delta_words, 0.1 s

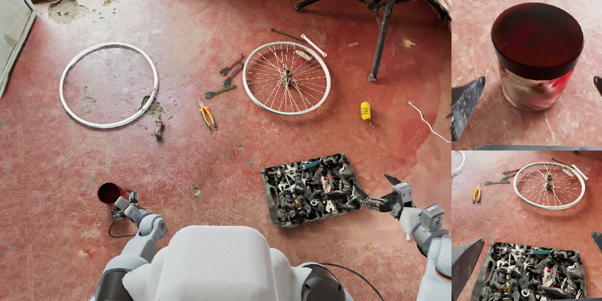R 460 907 229, -27 58 77, 93 -3 36, 101. L -479 1343 249, -70 54 46, 55 0 84, 100. Camera 1440, 1 94 34, 100 -1 0

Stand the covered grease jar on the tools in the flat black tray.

L left 9 down 8 away 4 tipaway 0 open 1
